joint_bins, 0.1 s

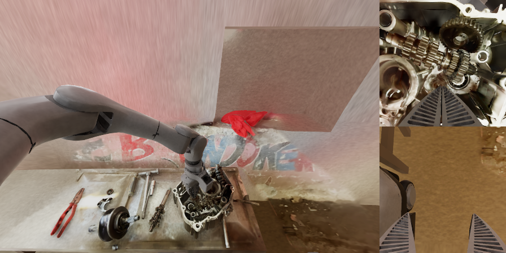R joints -94 -19 20 -119 8 -71 20, 149 -410 -121, 14 0 -99, -1 -100 0, 119. L joints -40 19 120 -97 -12 24 -56, 434 4 70, -1 -1 -100, -64 77 0, 0. Base. Camera 43 23 720, 84 0 -54, 0 -100 0

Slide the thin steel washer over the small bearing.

128 128 128 128 128 128 128 253 129 127 128 129 128 128 128 0 128 128 128
